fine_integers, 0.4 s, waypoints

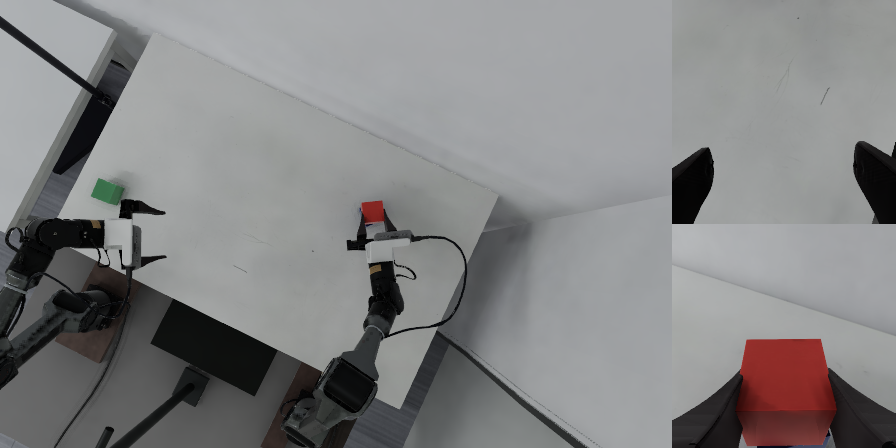R 500 -226 87, 78 51 -36, 54 -84 -2, 44. L 243 179 207, 32 -58 -75, -88 -48 0, 88. Camera 368 -199 1325, 6 4 -100, 44 -90 -1
50005,-22605,8687,-22598,-6449,-15410,4363,24323,17874,20742,22713,-13509,8569,8841

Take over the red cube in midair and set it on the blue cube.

49936,-22565,8631,-22597,-6414,-15388,7272,24348,17883,20715,22734,-13495,8578,8880
